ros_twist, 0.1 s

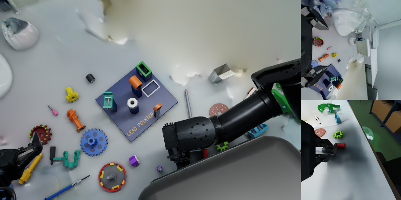R 167 -130 23, -13 -44 -89, 19 87 -46, 23. L 355 332 284, 79 -21 -58, -27 -96 -1, 107. Camera 164 42 907, 23 -9 -97, -36 -93 0

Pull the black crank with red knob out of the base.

right_twist: {linear: {x: 0.000, y: 0.002, z: -0.003}, angular: {x: 0.00, y: 0.00, z: 0.00}}
right_gripper: {position: 0.000}
left_twist: {linear: {x: 0.000, y: 0.000, z: 0.000}, angular: {x: 0.00, y: 0.00, z: 0.00}}
left_gripper: {position: 0.107}
